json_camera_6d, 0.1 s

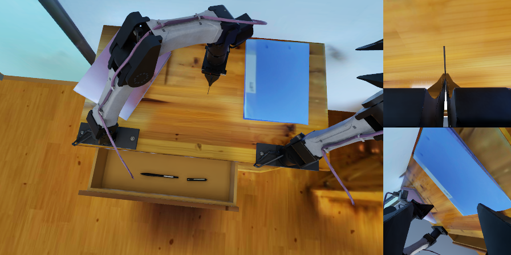R 502 -190 644, -32 -34 89, 38 81 44, 85. L 68 -164 784, -1 27 96, 97 23 -5, 0. Camera 768, 0 -26 -97
{"right": {"position": [0.502, -0.190, 0.644], "rotation": [0.870, -0.475, 0.134, 0.376, 0.814, 0.444], "gripper": 0.085}, "left": {"position": [0.068, -0.164, 0.784], "rotation": [0.234, -0.936, 0.262, 0.972, 0.229, -0.050], "gripper": 0.000}}

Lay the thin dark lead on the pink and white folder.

{"right": {"position": [0.502, -0.190, 0.644], "rotation": [0.871, -0.473, 0.135, 0.374, 0.814, 0.444], "gripper": 0.086}, "left": {"position": [0.067, -0.165, 0.781], "rotation": [0.234, -0.936, 0.263, 0.972, 0.227, -0.059], "gripper": 0.000}}
